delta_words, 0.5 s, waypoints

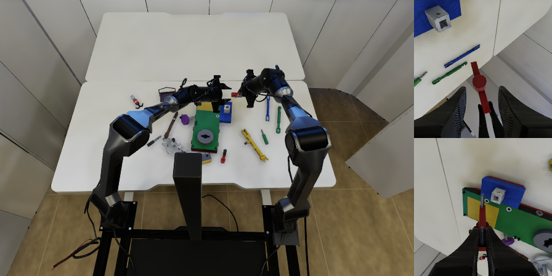R 160 756 648, -28 85 44, 0 46 -89, 6. L 101 767 649, 69 54 49, 1 -67 74, 35. Camera 968, 2 87 50, 100 -2 0

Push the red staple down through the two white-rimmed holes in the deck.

R right 0 close 6 L right 11 down 6 away 5 tipaway 0 open 1
